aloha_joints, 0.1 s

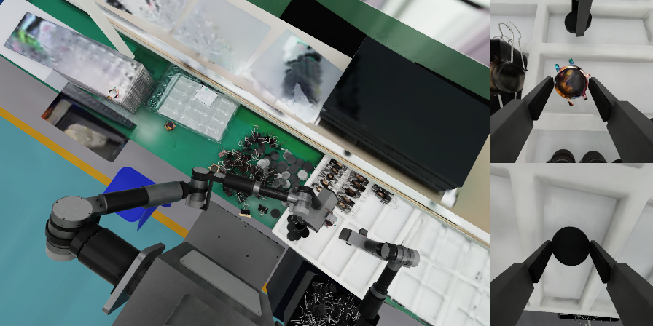R joints 119 -65 -101 -101 33 124 13, 394 -380 46, 0 1 -100, 9 -100 -1, 42. L joints -125 -115 162 -61 -40 61 23, 412 -263 60, -5 -60 -80, -100 7 1, 40. Camera 274 38 1190, 14 10 -99, 53 -85 -1
[-2.184, -2.014, 2.820, -1.061, -0.695, 1.058, 0.400, 0.49, 2.082, -1.134, -1.761, -1.765, 0.581, 2.158, 0.222, 0.51]

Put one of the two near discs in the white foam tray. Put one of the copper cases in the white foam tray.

[-2.197, -2.015, 2.862, -1.001, -0.722, 1.005, 0.415, 0.00, 2.068, -1.133, -1.771, -1.755, 0.573, 2.133, 0.217, 0.00]
